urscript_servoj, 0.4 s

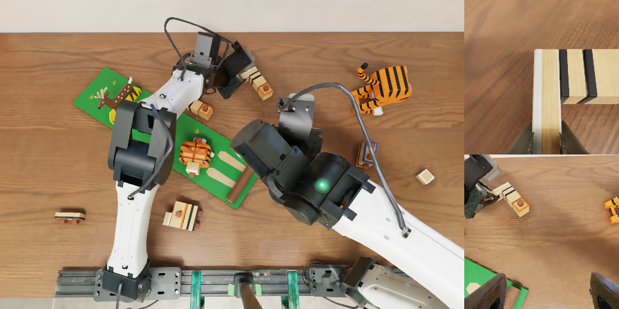R joints 51 80 72 -52 43 43, 293 -81 267, 76 -17 -63, -14 -99 10, 59. L joints -18 142 108 -17 27 33, 554 1 47, 39 -59 -70, -85 -52 -4, 15. Camera 65 33 784, 33 -1 -95, -1 -100 0
servoj([0.8983, 1.3921, 1.2527, -0.9127, 0.7449, 0.7573]) # right
rq_move(93) # right
servoj([-0.3146, 2.4767, 1.8831, -0.3040, 0.4706, 0.5683]) # left
rq_move(213) # left

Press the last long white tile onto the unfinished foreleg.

servoj([0.8892, 1.3924, 1.2399, -0.9048, 0.7674, 0.7576]) # right
rq_move(91) # right
servoj([-0.3387, 2.5023, 1.8808, -0.3131, 0.4865, 0.5700]) # left
rq_move(255) # left
